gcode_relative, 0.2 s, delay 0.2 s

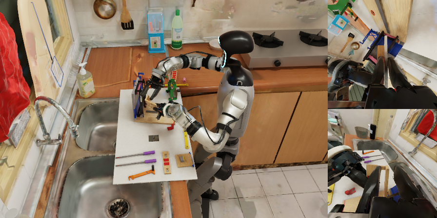R 371 78 179, 29 90 -32, 95 -23 20, 27. L 335 77 119, 69 -59 -42, 32 77 -56, 6. Camera 143 1033 919, 12 -76 -64, -99 -16 0

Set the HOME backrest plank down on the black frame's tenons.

T1 G91 G1 X-2.0 Y-7.0 Z2.7 A0.0 B0.0 C0.0 S28.1
T2 G91 G1 X0.0 Y0.0 Z0.0 A0.0 B0.0 C0.0 S0.0
